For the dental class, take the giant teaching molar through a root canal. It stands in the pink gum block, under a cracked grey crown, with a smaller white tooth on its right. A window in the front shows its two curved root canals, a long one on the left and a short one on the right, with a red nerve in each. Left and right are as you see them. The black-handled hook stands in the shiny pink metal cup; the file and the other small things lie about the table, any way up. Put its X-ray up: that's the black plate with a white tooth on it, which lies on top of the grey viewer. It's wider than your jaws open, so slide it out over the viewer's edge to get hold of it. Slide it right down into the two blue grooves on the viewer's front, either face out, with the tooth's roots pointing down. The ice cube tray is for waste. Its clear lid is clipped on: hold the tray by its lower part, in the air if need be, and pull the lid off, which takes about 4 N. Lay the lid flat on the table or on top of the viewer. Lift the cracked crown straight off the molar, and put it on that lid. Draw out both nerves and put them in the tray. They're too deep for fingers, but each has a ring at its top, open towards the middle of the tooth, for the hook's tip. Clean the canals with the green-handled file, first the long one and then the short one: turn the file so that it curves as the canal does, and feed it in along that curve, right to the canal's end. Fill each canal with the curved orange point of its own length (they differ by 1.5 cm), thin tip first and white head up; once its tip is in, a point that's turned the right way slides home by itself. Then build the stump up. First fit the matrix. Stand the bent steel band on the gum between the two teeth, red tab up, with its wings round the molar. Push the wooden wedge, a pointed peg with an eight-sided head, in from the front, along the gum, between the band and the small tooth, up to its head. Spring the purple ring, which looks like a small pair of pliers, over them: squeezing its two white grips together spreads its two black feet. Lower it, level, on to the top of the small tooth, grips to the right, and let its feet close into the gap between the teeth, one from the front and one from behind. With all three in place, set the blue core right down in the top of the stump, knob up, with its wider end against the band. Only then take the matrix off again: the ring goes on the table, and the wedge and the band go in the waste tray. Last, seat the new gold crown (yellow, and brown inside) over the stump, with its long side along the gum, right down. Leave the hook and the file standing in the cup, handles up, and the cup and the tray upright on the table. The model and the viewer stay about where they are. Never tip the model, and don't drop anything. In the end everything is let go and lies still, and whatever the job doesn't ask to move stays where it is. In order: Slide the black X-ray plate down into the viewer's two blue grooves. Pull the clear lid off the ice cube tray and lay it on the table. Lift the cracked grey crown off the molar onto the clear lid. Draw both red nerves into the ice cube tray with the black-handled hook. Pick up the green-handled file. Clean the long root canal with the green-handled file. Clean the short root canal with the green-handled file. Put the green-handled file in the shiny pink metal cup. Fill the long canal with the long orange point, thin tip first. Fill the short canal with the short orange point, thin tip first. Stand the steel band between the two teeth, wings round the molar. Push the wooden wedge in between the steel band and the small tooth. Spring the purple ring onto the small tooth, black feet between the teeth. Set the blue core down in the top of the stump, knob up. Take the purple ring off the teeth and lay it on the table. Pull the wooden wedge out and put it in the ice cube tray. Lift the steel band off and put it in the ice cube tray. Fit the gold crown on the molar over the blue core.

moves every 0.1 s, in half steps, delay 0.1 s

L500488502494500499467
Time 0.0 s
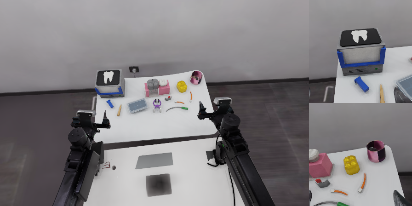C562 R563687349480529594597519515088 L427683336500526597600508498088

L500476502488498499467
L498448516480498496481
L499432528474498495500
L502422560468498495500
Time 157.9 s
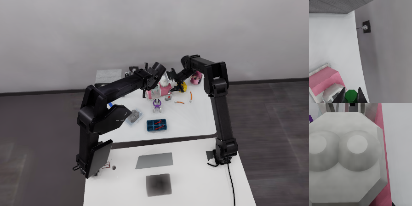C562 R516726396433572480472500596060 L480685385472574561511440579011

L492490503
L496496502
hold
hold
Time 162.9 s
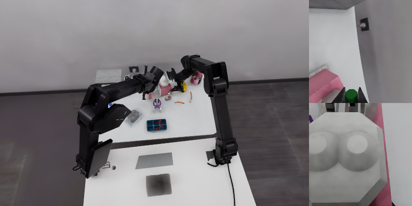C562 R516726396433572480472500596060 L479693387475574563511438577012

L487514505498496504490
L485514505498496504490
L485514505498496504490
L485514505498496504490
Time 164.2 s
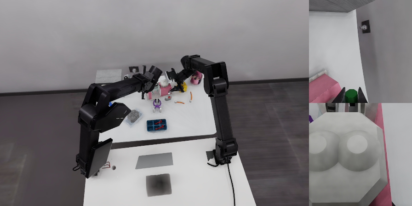C562 R516726396433571480472500596060 L478695389474574562509438578012

L490512499498498504490
L494512499497498506490
L496514500497500506490
L496516498496500504490
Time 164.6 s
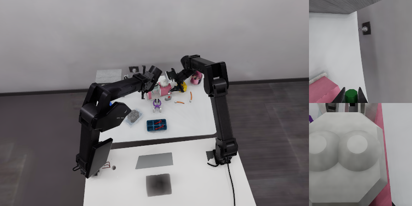C562 R516726396433571480472500596060 L477697390472574561509438578012

L500518498
L500518498496502504490
L502520496494502503490
L505516494494502501490
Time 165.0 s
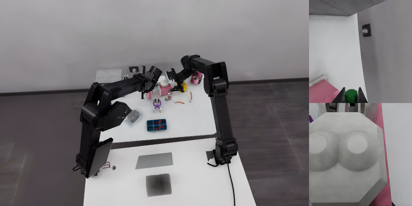C562 R516726396433571480472500596060 L476698390471574561509439579012

L505514492494502501490
L505512490
L505512490
L507512491
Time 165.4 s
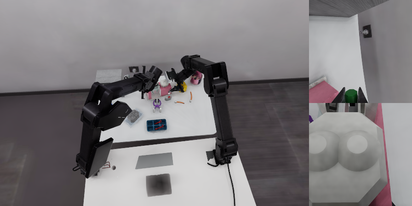C562 R516726396433571480472500596060 L476698390470574560509439579012

L505512492
L505510492
L507510493496504500490
L507510493
L505508494
L504506496
L504506496
L502506496
L502504496
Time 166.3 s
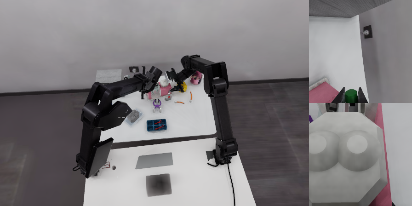C562 R516726396433571480472500596060 L476699390470574560509440579012

L504502498
L504500498
L504500498
L504500498
L504500498
L504500498
L504502498
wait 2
L505498494500498504490
L507494491501494510490
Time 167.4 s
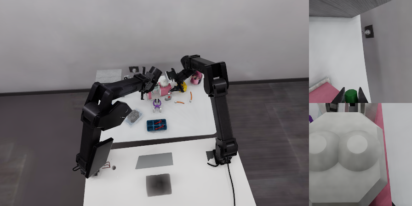C562 R516726396433571480472500596060 L476699390469574559510441580013

L509490489505492515490
L511490487505492515490
L511492487505492515490
L513492487505492515490
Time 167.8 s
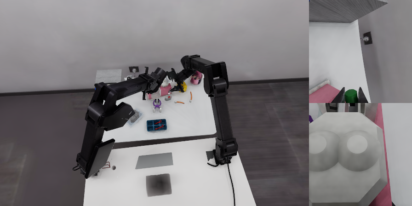C562 R516726396433571480472500596060 L477697389459569560513440579013

L515492487503492512490
L515492487503492512490
L517496492501494512490
L514498497501496514490
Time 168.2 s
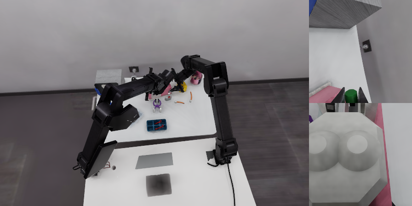C562 R516726396433572480472500596060 L480695387450563559518441579013

L518504500499496514490
L520510502497498512490
L522516500495498510490
L528520501493498507490
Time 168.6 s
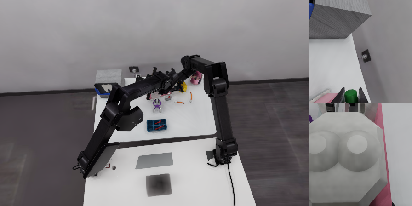C562 R516726396433572480472500596060 L481693388440555558526445579013

L530526499493498507490
L533532495492498503490
L535538495490498497490
L537544496491496493490
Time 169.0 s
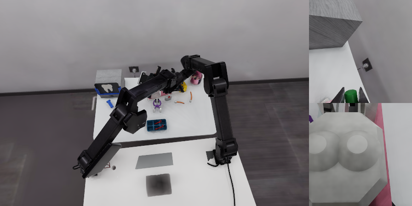C562 R516726396433572480472500596060 L482692390432547557534451580014

L535546493493496485490
L531548487494496479490
L531538489496498476490
L518488518520496482489
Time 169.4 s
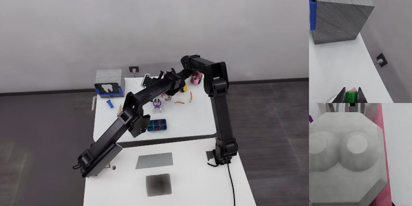C562 R516726396433572480472500596060 L485703385432554549536466587011

L515472530528494481489
L515472528528494481489
L510480521521496488490
L507484515515496491490
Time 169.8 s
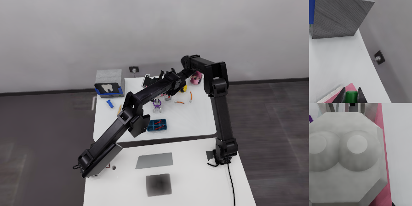C562 R516726396433572480472500596060 L486701387434554552533458585011

L503492508509498495490
hold
hold
L502494502
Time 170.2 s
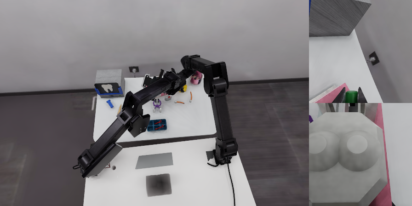C562 R516726396433572480472500596060 L487700389435553554531454583011

L502494502
hold
hold
hold
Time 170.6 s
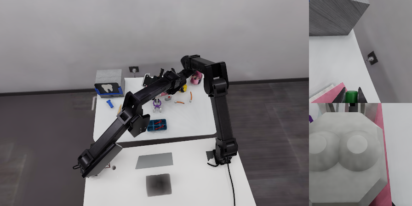C562 R516726396433572480472500596060 L487699389435553554530453583011

hold
L502508498499502490490
L504512498498504480490
L504504502503504470490
L500496504507502471490
L496496502507502473490
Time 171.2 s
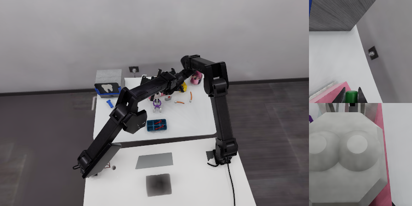C562 R516726396433572480472500596060 L485699388442560555525449582011

L494496501507502473490
L494496501507502473490
L494496501509502471490
L494494503511500475490
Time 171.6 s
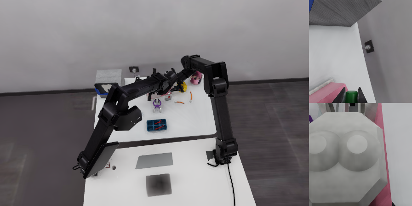C562 R516726396433572480472500596060 L482698387452566558517442580011

L495490506510498479490
L488486495503498494490
L482484484493500507490
L483482486493500509490
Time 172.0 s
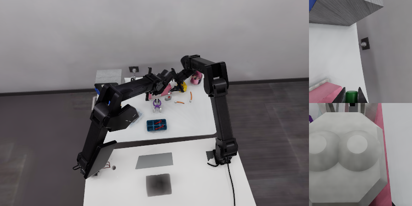C562 R516726396433572480472500596060 L479695386454567559513440579011

L490478495
L498466502
L500456504502500502490
L498448502
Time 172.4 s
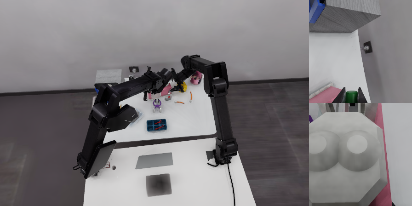C562 R516726396433572480472500596060 L477690385452566558515441580011

L496444498
L500448502504500496490
L505456507507500495490
L507474507505500494490
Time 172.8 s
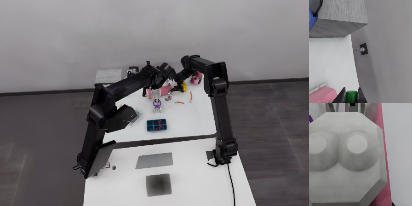C562 R516726396433572480472500596060 L477680386453566559514440579011

L504490504
L504498502
hold
hold
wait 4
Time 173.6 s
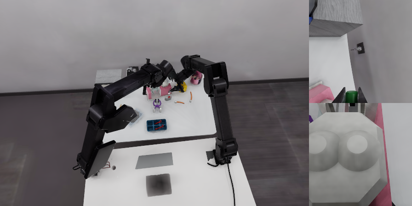C562 R516726396433572480472500596060 L477679386453565559514439578011

hold
R498500500500500500518
R500500500500500500518
R500500502500500500515
R494496499
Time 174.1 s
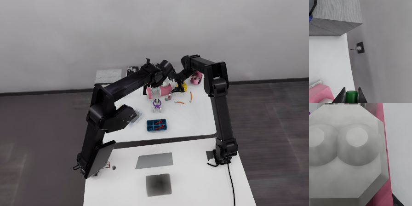C562 R517726396434573481472500596076 L478679386454566559513439578011

R492494499
R492496497
R492496497
R496494500
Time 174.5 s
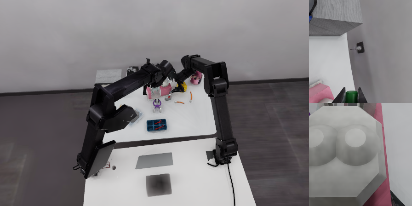C562 R516726396434572481472499596076 L478679386454566559513439578011

R502494500
R514486501
R524476500498498500500
R541458508498500498500
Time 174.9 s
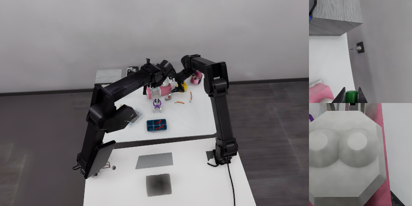C562 R517725396433572480471501596076 L478679386454566559513439578012

R553446513498502496500
R545452511496512483500
R534462505493518471500
R523462488490534459500
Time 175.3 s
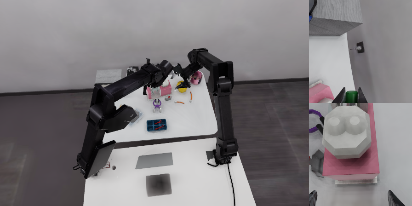C562 R525716399438576482477505597076 L478679386454566559513439578012

R523458474489548451500
R526452462493564449500
R529452453497574449500
R536456445502580456500
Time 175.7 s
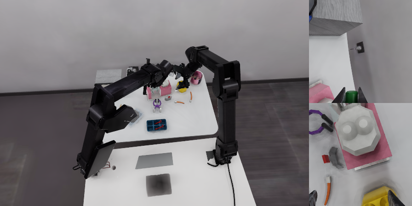C562 R530708388460591492514514598076 L478679386454566559513439578012

R540458446510584461500 L502500498498502502490
R547462448517588468500 L516494504496510502490
R551462453523588472500 L527490507494516501490
R557464457528590481500 L551480517492528499490
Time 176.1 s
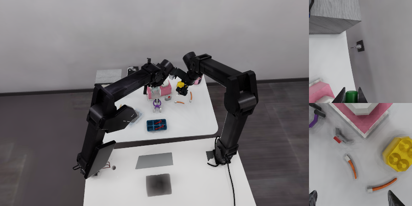C562 R538700374484598513561499579076 L480678387457567561517440578012

R560466460533588487500 L568474525492538499490
R564470462539588496500 L591468533494554501490
R564472464542586500500 L609464539497566506490
R566476466546584507500 L626464545503578510490
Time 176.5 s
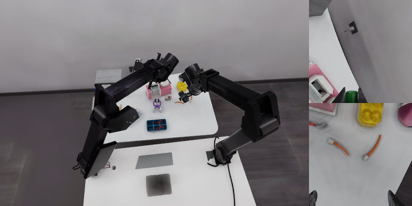C562 R548695363502593536591484537076 L496672393477569568540443572011

R568476467549582511500 L634464548511584515490
R567480471551578517500 L634476546520586520490
R565482472552574519500 L633484541528584523490
R554488479546562521500 L631490535540582526490
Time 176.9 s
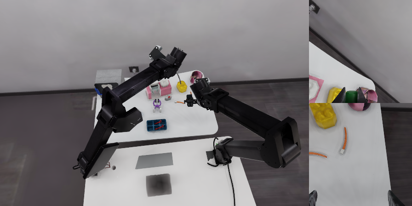C562 R559693354516581556599489489076 L521669400508562578575445536011

R546490485540552518500 L628490531548578525490
R533492491529536513500 L622494524556572526490
R527492495521524506500 L619502518562566526490
R516492502514512501500 L614506507570560525490
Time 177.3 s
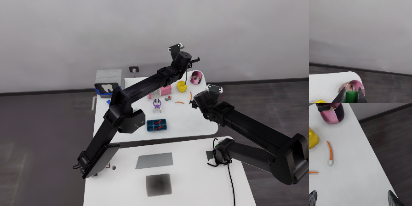C562 R564694350522573564594502466076 L543672404537542583589457483012

R509492507508506499500 L611504499576556524490
R507492509506504497500 L593510495578546522490
R507492507504504496500 L577516494578538520490
R505492507504504496500 L549514495569526515490
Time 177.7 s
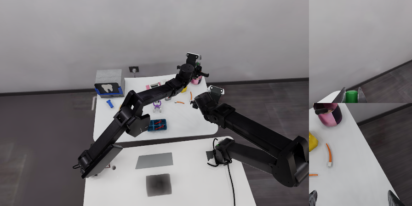C562 R565694350522573565594503465076 L560682404558515580582488443012

R505492507506504497500 L528514497561520512490
R505492507506504497500 L514508499542512506490
R504494504 L504508502524506502490
L500494502512502499490
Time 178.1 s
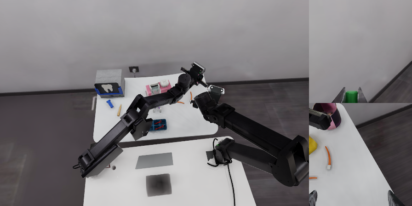C562 R565693350524571566593502464076 L564690403564502577576510436012

L500482500508502497490
L500478500507502495490
L502480500505502494490
L502482500505502494490
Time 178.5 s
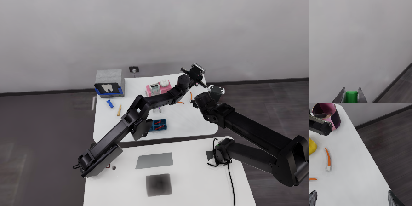C562 R565693351524571566593502464076 L564690403564500577576511436012

L500484500504502496490
L500488500
L500494500
L500494500
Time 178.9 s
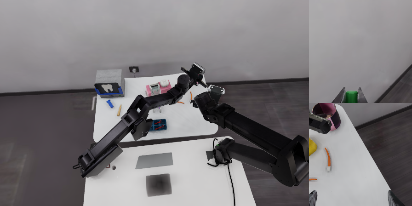C562 R565693351524571566593502464076 L564688403565498576576511436012

L500494500
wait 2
L500508502
L500520504502500498490
L499540506
L499560508
L499566508
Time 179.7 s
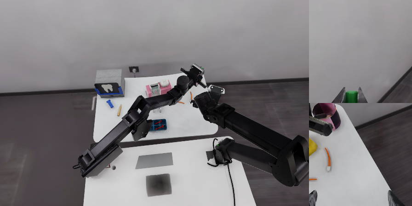C562 R565693351524571566593502464076 L564692404565496576576511436012

L499562508498500502490
L499548506
L502536504
L502526504
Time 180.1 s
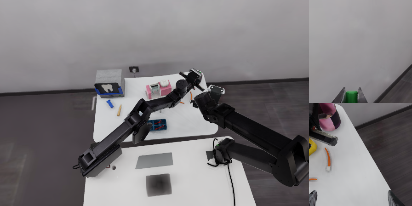C562 R565693351524571566593502464076 L563702406565496576576511436012

L502522502
L500518500
L498514500
L498514500
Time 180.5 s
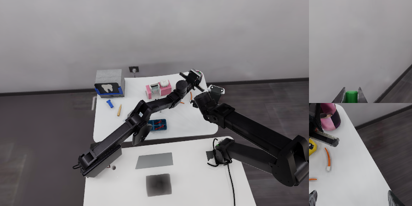C562 R565693351524571566593502464076 L564703406565497576576511436012

L498510500
L500508500
L500506502
L500504500
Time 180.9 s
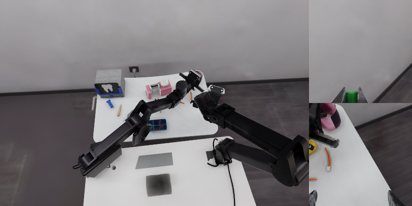C562 R565693351525571566593502464076 L564704406565497576576511436012

L500506500
L500506500
hold
hold
